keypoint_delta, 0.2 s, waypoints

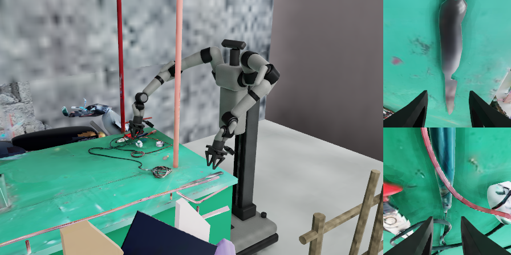R -355 767 1932, -24 96 -17, 54 -1 -84, 27. L 99 753 1508, -29 94 -19, 55 0 -83, 41. Camera 817, 0 34 94, 100 0 0

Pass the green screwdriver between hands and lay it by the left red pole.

R503506502496499505501500497 L500500500502500496497500504
